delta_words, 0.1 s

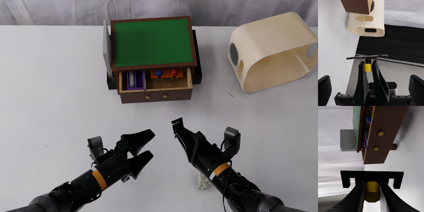R 60 806 326, -58 23 78, 15 97 -17, 17. L -29 791 292, 77 16 62, 6 -98 19, 89. Camera 972, 0 89 45, 100 0 0

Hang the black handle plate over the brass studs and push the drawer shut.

R left 6 down 6 away 10 tipaway 3 cw 1 tipright 8 close 17 L left 42 down 1 near 5 tipaway 1 ccw 1 tipleft 4 open 1
